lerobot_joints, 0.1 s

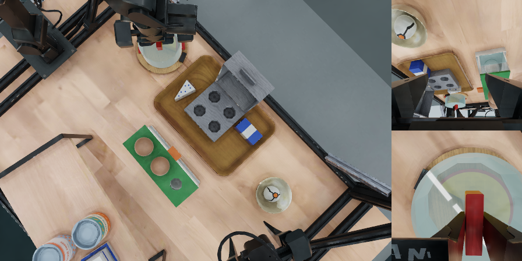R joints 43 105 72 -58 -10 -99, -240 -243 71, -11 -14 -98, -78 62 0, 14. L joints -17 47 43 -56 0 0, -66 260 164, -16 -47 -87, 95 -31 0, 79. Camera -113 39 732, -4 -5 -100, -73 69 0
{"right_j1.pos": 43.2, "right_j2.pos": 104.9, "right_j3.pos": 71.9, "right_j4.pos": -58.5, "right_j5.pos": -10.1, "right_j6.pos": -98.6, "right_grip.pos": 18, "left_j1.pos": -17.2, "left_j2.pos": 46.7, "left_j3.pos": 43.0, "left_j4.pos": -55.9, "left_j5.pos": -0.4, "left_j6.pos": -0.5, "left_grip.pos": 100}

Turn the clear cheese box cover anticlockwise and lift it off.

{"right_j1.pos": 43.4, "right_j2.pos": 105.5, "right_j3.pos": 73.9, "right_j4.pos": -60.7, "right_j5.pos": -9.7, "right_j6.pos": -102.2, "right_grip.pos": 0, "left_j1.pos": -17.2, "left_j2.pos": 46.7, "left_j3.pos": 43.0, "left_j4.pos": -55.9, "left_j5.pos": -0.4, "left_j6.pos": -0.5, "left_grip.pos": 100}
